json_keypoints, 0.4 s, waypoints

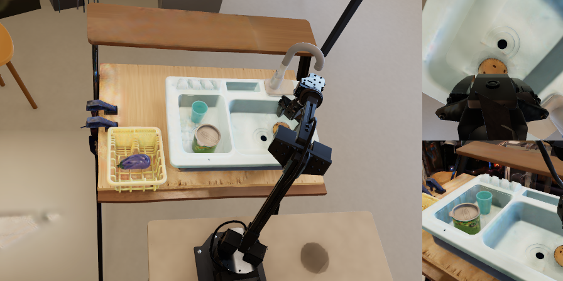R 312 -201 65, 0 -1 -100, 85 52 0, 55. Camera -186 263 881, 47 -25 -85, -17 -97 19
{"arm": {"points": [311.6, -200.4, 185.0, 279.9, -220.6, 65.1, 343.8, -181.5, 65.0]}}

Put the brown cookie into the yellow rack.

{"arm": {"points": [309.9, -199.0, 134.4, 277.6, -219.9, 14.6, 342.4, -180.2, 14.3]}}
